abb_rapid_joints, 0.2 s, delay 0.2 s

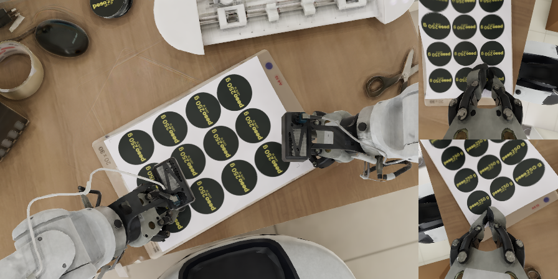R joints -77 -38 54 -105 -57 -38 34, 325 -136 28, 18 65 -74, 96 -27 0, 0. L joints 54 -37 -15 -108 55 -17 -24, 280 72 25, 15 -66 -74, -97 -22 0, 0. Camera 216 34 904, 17 -5 -98, -26 -97 0
T_ROB_R: MoveAbsJ [-77.5,-38.1,54.3,-105.4,-56.6,-37.6,33.9], vmax, fine, tool0;
T_ROB_R: g_MoveTo 0.0;
T_ROB_L: MoveAbsJ [53.8,-37.2,-15.2,-108.1,54.6,-17.1,-23.6], vmax, fine, tool0;
T_ROB_L: g_MoveTo 0.0;

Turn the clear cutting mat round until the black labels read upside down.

T_ROB_R: MoveAbsJ [-79.7,-36.6,54.4,-106.8,-57.7,-36.8,31.9], vmax, fine, tool0;
T_ROB_L: MoveAbsJ [51.8,-41.7,-19.9,-99.1,53.4,-24.1,-23.3], vmax, fine, tool0;
